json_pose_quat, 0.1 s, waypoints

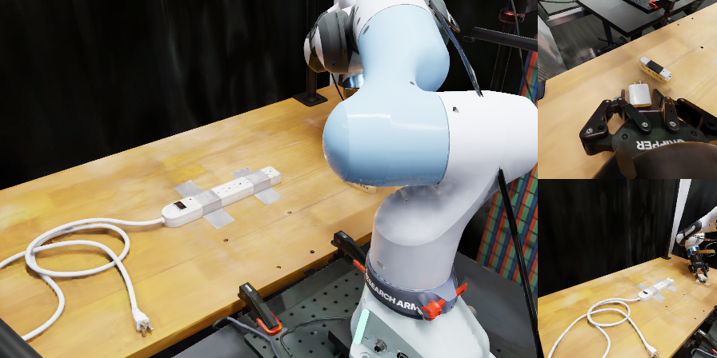R 410 -363 16, -65 37 -66, 54 84 -5, 63. Camera -348 492 726, 67 -49 -56, -59 -81 0
{"arm": {"position": [0.410, -0.363, 0.016], "rotation": [0.402, -0.266, -0.871, -0.092], "gripper": 0.063}}

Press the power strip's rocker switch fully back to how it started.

{"arm": {"position": [0.411, -0.364, 0.022], "rotation": [0.398, -0.268, -0.873, -0.090], "gripper": 0.062}}
